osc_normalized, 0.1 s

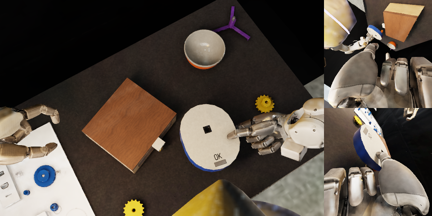R 287 -217 109, 19 96 -20, -4 21 98, 32, tips -44 -73 196, -42 -116 199, -22 -78 99, -2 -81 93, 16 -87 81. L 465 153 297, -33 -55 -76, 88 -47 -4, 40, tips -46 72 192, -45 126 198, -20 79 100, 0 81 94, 18 85 83. Camera 222 31 955, 26 -15 -95, -50 -86 0

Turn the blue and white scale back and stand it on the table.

[-0.002, -0.006, -0.019, -0.010, -0.005, 0.011, 1.00, 0.000, 0.000, 0.000, 0.000, 0.000, 0.000, 0.000, 0.000, 0.000, 0.000, 0.000, 0.000, 0.000, 0.000, 0.000, -0.001, 0.002, 0.004, 0.009, -0.012, -0.008, 0.17, 0.000, 0.000, 0.000, 0.000, 0.000, 0.000, 0.000, 0.000, 0.000, 0.000, 0.000, 0.000, 0.000, 0.000, 0.000]
